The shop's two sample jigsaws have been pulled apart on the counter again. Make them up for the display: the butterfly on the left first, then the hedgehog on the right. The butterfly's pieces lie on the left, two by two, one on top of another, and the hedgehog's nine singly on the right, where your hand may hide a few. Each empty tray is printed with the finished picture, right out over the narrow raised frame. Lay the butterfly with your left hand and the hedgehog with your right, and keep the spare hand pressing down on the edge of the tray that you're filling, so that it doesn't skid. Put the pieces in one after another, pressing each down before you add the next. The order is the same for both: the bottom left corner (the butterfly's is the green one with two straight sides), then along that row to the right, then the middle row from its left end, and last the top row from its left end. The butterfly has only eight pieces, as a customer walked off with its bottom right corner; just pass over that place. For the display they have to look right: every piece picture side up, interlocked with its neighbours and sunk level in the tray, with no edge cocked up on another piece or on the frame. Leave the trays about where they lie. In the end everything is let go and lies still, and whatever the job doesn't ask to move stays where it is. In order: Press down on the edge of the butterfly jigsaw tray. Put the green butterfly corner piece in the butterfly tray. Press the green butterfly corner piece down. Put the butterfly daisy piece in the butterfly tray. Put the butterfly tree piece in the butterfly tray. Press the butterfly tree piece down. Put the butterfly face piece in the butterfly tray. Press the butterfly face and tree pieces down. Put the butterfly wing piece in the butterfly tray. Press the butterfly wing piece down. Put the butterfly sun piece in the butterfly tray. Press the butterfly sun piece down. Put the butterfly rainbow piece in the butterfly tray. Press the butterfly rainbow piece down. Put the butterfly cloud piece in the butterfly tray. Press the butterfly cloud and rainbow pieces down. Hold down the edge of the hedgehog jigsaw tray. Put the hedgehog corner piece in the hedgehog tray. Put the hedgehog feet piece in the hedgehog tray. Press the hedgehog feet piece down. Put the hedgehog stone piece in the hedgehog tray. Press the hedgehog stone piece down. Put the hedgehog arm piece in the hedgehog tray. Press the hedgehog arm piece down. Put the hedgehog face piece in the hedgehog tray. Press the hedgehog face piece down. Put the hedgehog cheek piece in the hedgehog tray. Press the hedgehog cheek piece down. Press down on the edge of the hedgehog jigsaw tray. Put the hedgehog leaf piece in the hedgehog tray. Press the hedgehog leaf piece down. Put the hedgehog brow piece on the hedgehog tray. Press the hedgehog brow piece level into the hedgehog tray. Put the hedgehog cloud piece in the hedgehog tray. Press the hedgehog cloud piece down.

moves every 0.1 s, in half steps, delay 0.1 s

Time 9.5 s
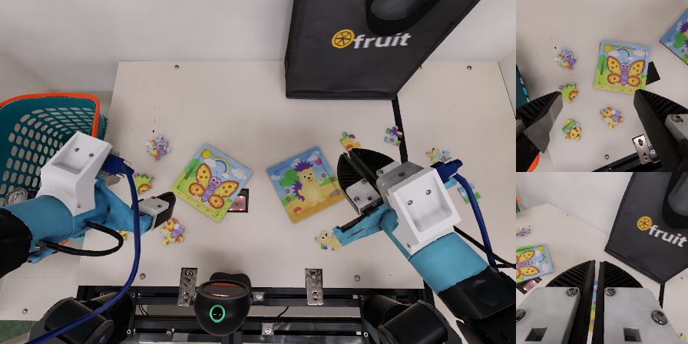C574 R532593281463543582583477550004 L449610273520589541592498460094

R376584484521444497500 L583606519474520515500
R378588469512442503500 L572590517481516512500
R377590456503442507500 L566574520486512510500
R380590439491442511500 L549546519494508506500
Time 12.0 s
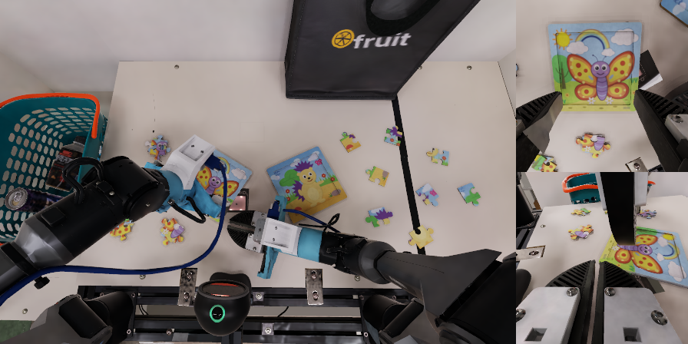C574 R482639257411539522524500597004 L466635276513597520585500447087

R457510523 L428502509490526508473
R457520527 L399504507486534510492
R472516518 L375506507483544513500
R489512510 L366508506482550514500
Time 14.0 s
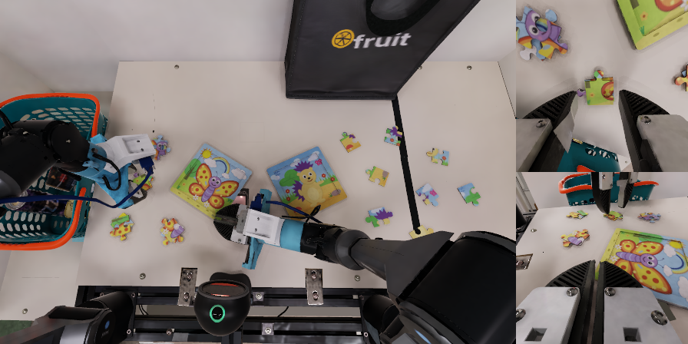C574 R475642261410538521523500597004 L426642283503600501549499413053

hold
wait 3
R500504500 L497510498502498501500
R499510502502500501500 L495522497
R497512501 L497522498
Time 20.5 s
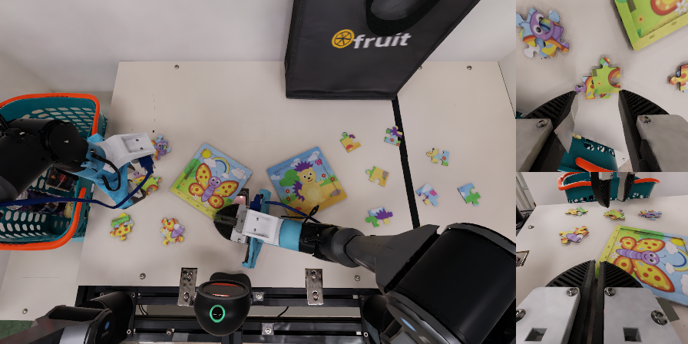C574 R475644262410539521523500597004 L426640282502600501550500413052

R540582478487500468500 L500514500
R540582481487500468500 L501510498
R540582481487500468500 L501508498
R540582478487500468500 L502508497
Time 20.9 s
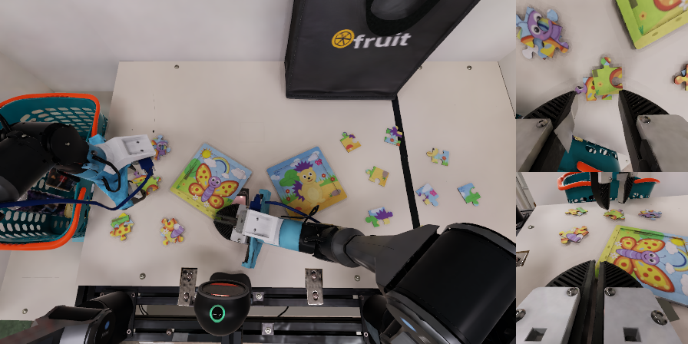C574 R475644262410539521523500597004 L426641283502600502549501413052

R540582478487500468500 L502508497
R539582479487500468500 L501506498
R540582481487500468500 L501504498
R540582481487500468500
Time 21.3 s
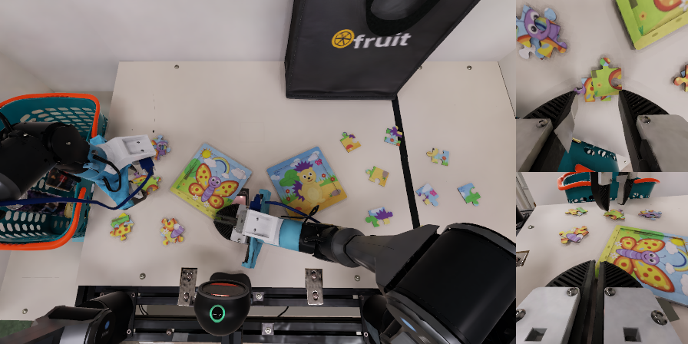C574 R475644262410539521523500597004 L426642282503600501550499413052

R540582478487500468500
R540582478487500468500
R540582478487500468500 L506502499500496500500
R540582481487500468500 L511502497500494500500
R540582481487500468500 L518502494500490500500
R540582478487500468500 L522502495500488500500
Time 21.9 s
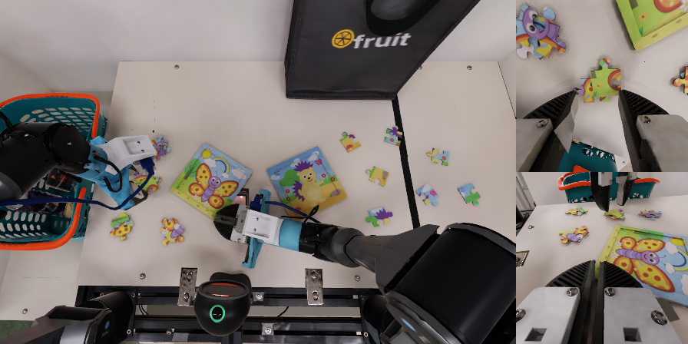C574 R475644262410539521523500597004 L426642282503600501551499414052

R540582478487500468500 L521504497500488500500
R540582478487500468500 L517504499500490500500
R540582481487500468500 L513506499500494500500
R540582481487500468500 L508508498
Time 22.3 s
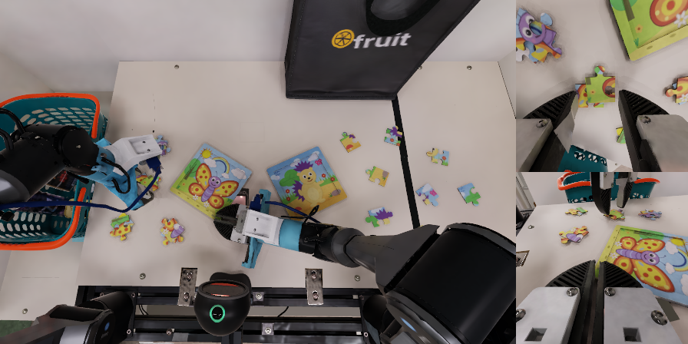C574 R475644262410539521523500597004 L429643281503600501556499417052

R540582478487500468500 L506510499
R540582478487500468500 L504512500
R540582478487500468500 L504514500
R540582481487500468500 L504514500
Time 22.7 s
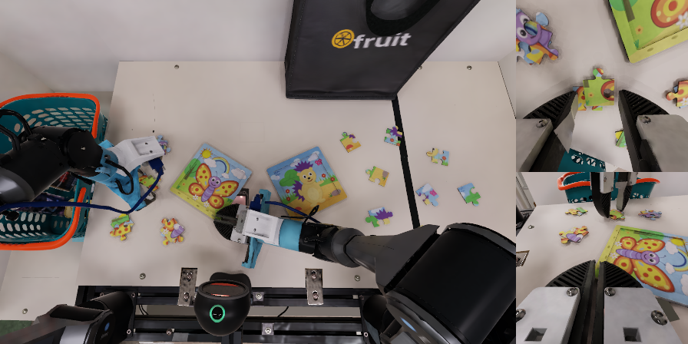C574 R475644262410539521523500597004 L430645281503600500556499417052

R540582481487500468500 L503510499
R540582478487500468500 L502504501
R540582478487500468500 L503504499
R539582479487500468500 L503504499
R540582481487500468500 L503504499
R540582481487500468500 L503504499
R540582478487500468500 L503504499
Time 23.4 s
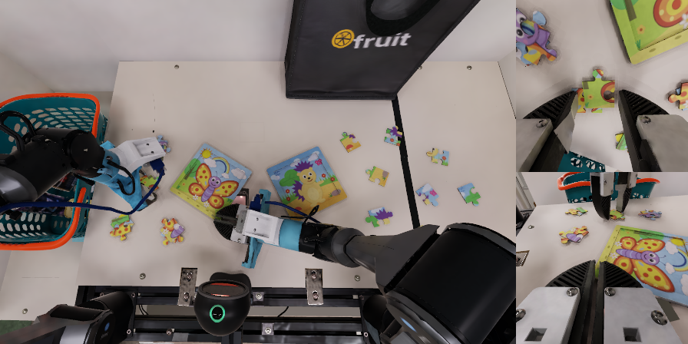C574 R475644262410539521523500597004 L430646281503600500556499417052

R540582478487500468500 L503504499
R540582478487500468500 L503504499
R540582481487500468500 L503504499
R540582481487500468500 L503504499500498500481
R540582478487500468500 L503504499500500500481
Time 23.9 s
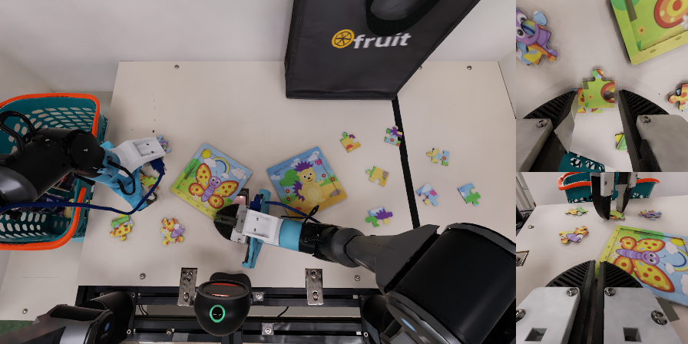C574 R475644262410539521523500597004 L430646282503600501557499418048

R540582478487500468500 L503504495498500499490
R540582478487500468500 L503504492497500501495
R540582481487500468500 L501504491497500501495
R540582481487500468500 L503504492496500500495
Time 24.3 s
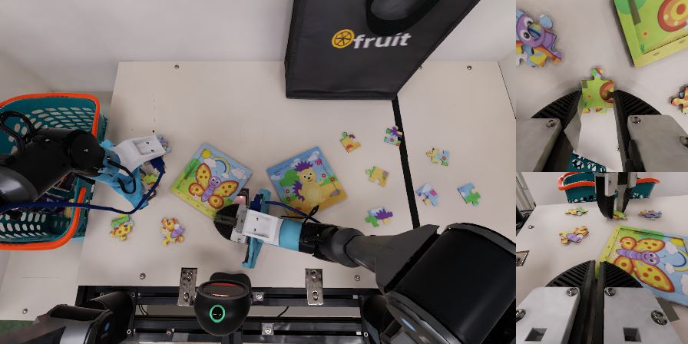C574 R475644262410539521523500597004 L430646283503600503557500418039

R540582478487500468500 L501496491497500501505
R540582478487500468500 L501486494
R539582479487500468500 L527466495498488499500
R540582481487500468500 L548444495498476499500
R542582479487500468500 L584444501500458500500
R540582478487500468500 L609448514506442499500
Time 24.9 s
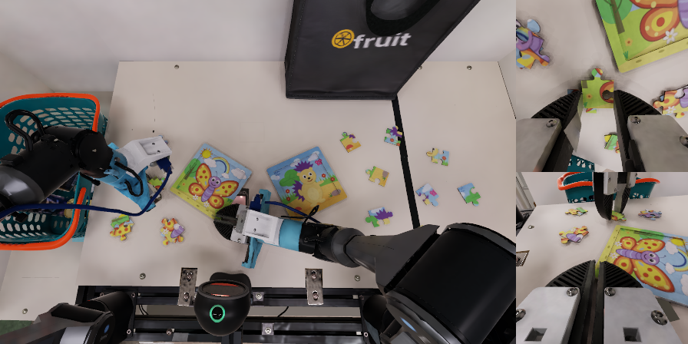C574 R475644262410539521523500597004 L435643280503600498563497422039

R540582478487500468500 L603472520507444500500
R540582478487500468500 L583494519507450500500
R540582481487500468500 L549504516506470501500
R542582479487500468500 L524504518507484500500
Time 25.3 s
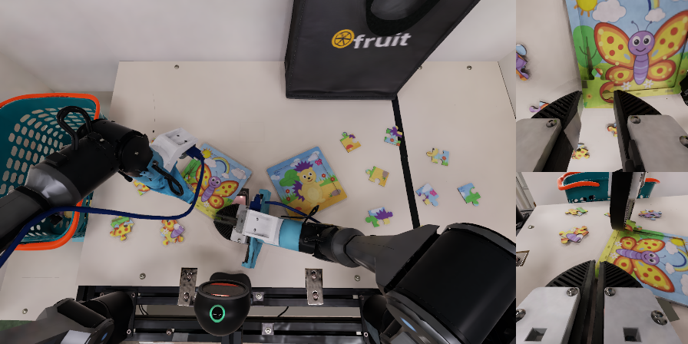C574 R475644262410539521523500597004 L452642278502600498582497443039

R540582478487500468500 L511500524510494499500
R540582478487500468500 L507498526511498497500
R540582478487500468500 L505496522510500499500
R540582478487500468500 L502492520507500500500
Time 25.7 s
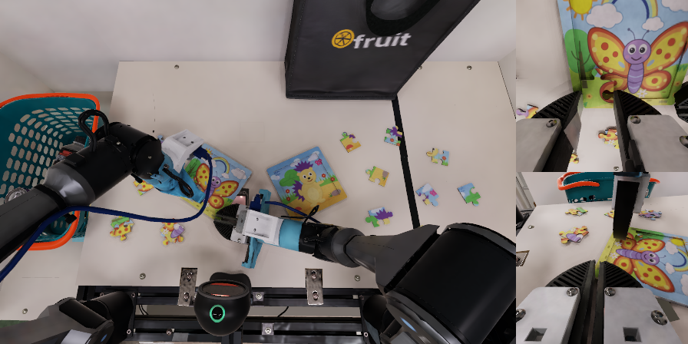C574 R475644262410539521523500597004 L454644278502600498585497447039

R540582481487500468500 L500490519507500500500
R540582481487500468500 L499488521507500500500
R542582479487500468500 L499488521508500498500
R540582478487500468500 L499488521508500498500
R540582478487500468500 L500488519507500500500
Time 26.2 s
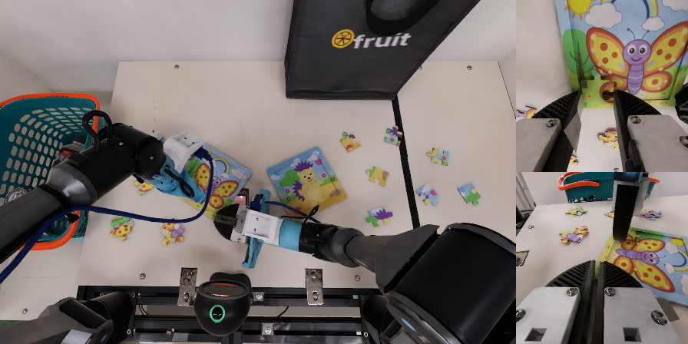C574 R475644262410539521523500597004 L454644278502600498584497447039

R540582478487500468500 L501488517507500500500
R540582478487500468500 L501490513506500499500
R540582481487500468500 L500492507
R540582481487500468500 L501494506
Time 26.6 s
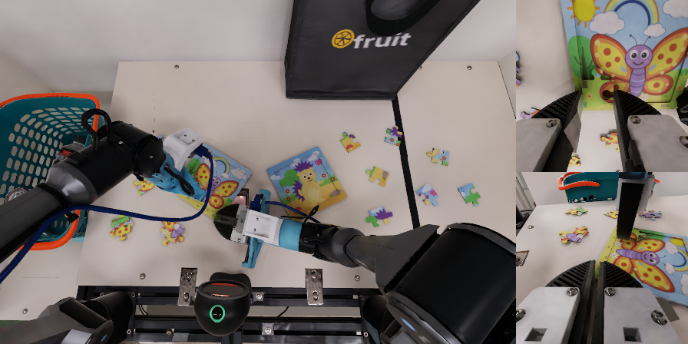C574 R475644262410539521523500597004 L454644280501600500584499446039

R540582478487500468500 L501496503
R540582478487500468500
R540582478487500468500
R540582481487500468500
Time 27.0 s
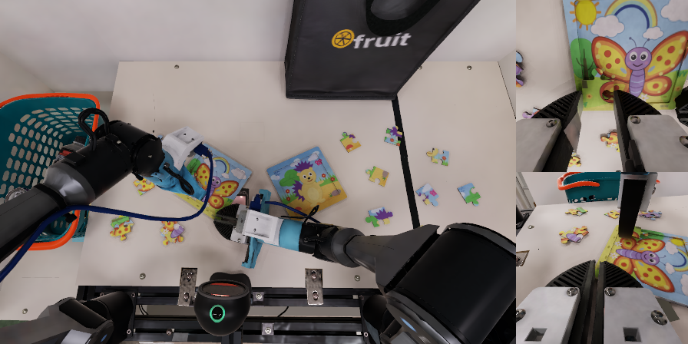C574 R475644262410539521523500597004 L454643280502600501584499446039

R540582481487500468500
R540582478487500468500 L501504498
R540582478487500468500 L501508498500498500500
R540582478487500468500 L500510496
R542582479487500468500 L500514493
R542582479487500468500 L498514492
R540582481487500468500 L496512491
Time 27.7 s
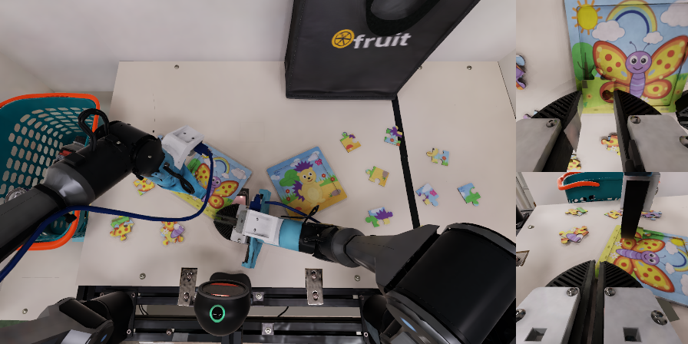C574 R475644262410539521523500597004 L455643281503600503584499446039

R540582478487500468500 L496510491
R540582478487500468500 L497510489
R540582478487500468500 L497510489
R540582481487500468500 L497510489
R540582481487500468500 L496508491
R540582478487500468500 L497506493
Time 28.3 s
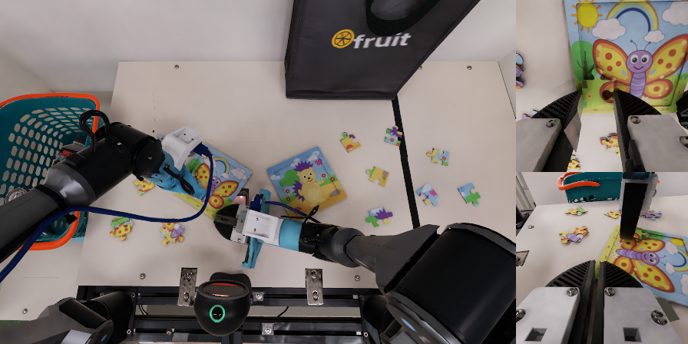C574 R475644262410539521523500597004 L454644281502600502585499447039

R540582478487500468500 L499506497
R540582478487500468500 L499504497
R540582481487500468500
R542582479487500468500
